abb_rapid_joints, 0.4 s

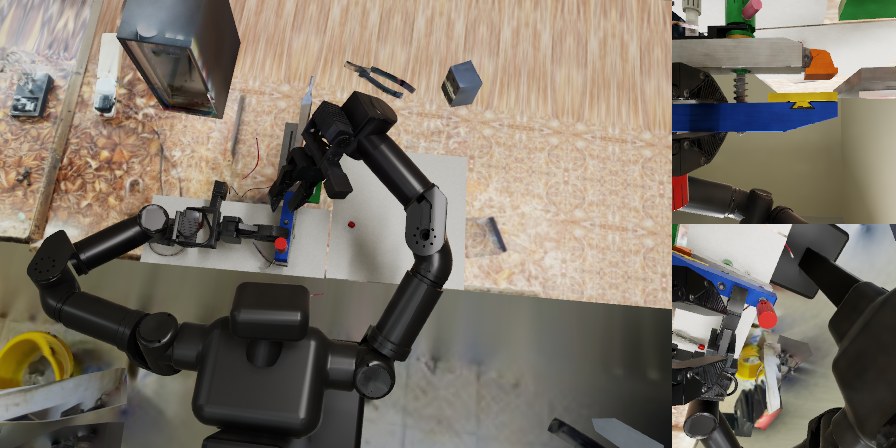R joints 63 -158 -78 -71 -68 -66 100, 334 20 308, -48 42 -77, -26 77 58, 43. L joints 110 103 92 -122 149 37 -19, 307 26 143, 4 -100 -2, 0 -2 100, 26. Camera -20 -146 1445, 28 3 -96, 13 -99 0
T_ROB_R: MoveAbsJ [62.9,-158.2,-77.5,-70.6,-68.4,-66.1,99.6], vmax, fine, tool0;
T_ROB_R: g_MoveTo 42.7;
T_ROB_L: MoveAbsJ [109.9,103.2,91.6,-122.2,149.4,37.3,-19.0], vmax, fine, tool0;
T_ROB_L: g_MoveTo 26.0;

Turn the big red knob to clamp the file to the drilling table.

T_ROB_R: MoveAbsJ [53.2,-162.5,-73.4,-72.4,-59.1,-66.3,98.6], vmax, fine, tool0;
T_ROB_R: g_MoveTo 43.5;
T_ROB_L: g_MoveTo 0.0;
